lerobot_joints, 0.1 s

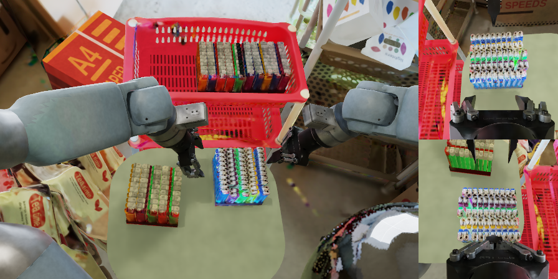R joints -109 -51 63 108 72 -17 -30, 436 -86 620, 7 42 -90, 100 -2 7, 0. L joints 111 49 -68 -108 -69 20 32, 436 77 625, 8 -43 -90, -100 1 -9, 70. Camera 3 184 1500, 49 -13 -86, -6 -99 11
{"right_j1.pos": -109.3, "right_j2.pos": -51.3, "right_j3.pos": 63.4, "right_j4.pos": 108.4, "right_j5.pos": 71.8, "right_j6.pos": -16.6, "right_j7.pos": -30.0, "right_grip.pos": 0, "left_j1.pos": 111.1, "left_j2.pos": 49.5, "left_j3.pos": -68.0, "left_j4.pos": -108.4, "left_j5.pos": -69.1, "left_j6.pos": 20.3, "left_j7.pos": 31.6, "left_grip.pos": 68}

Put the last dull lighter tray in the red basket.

{"right_j1.pos": -110.9, "right_j2.pos": -53.8, "right_j3.pos": 66.2, "right_j4.pos": 109.9, "right_j5.pos": 75.5, "right_j6.pos": -18.6, "right_j7.pos": -26.6, "right_grip.pos": 0, "left_j1.pos": 108.7, "left_j2.pos": 44.6, "left_j3.pos": -64.5, "left_j4.pos": -110.1, "left_j5.pos": -64.5, "left_j6.pos": 17.6, "left_j7.pos": 33.7, "left_grip.pos": 67}
